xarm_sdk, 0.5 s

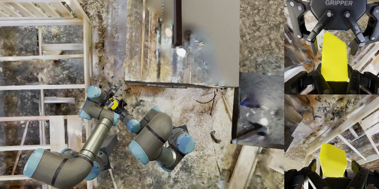R 362 92 20, 58 40 -71, -56 83 1, 88. L 395 115 18, -16 -11 -98, -57 82 1, 62. Camera 293 -75 1390, 6 -4 -100, -26 -97 2
right.set_servo_cartesian([362.3, 92.3, 19.5, 179.5, 44.4, -146.3])
right.set_gripper_position(850)
left.set_servo_cartesian([395.3, 114.7, 18.3, 179.6, -11.2, -145.2])
left.set_gripper_position(601)

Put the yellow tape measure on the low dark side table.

right.set_servo_cartesian([366.0, 94.6, 15.8, 179.4, 44.3, -146.3])
right.set_gripper_position(270)
left.set_servo_cartesian([395.5, 115.2, 18.3, 179.6, -11.2, -145.3])
left.set_gripper_position(211)
